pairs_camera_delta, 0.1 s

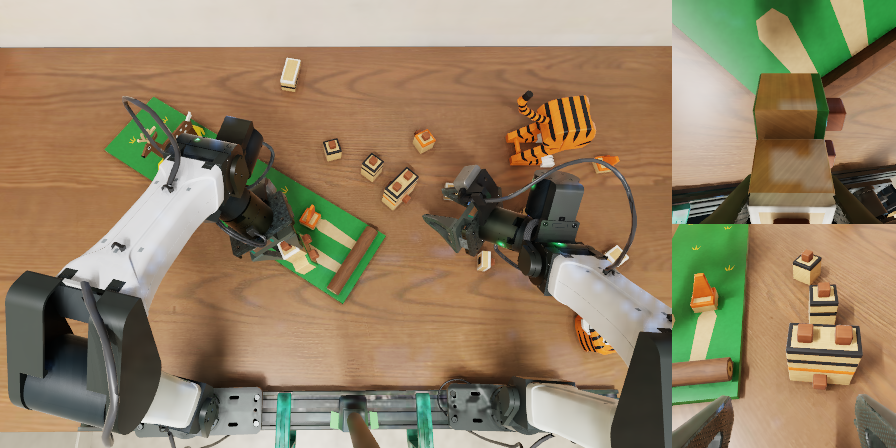R 176 -30 715, -72 -32 62, 60 -73 32, 59. L -75 39 684, 46 47 75, 83 -52 -18, 31. Camera 784, 0 -33 -95

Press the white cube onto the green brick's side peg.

R: position x=+81 y=-17 z=-8 rotation rx=-1.1 ry=+10.8 rz=+9.9 grip=-1 | L: position x=-39 y=+24 z=+16 rotation rx=-6.6 ry=-20.6 rz=-15.9 grip=-31
